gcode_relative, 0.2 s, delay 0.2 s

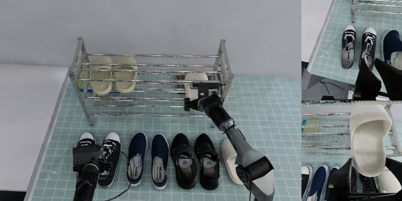R 471 -96 239, 58 2 -81, 4 -100 1, 92. L 213 333 163, 57 14 -81, 15 -99 -7, 32. Camera -191 85 1126, 60 3 -80, 4 -100 0

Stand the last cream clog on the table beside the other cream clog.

T1 G91 G1 X-1.6 Y-0.4 Z6.9 A0.0 B0.0 C0.0 S73.8
T2 G91 G1 X0.0 Y0.0 Z0.0 A0.0 B0.0 C0.0 S32.2
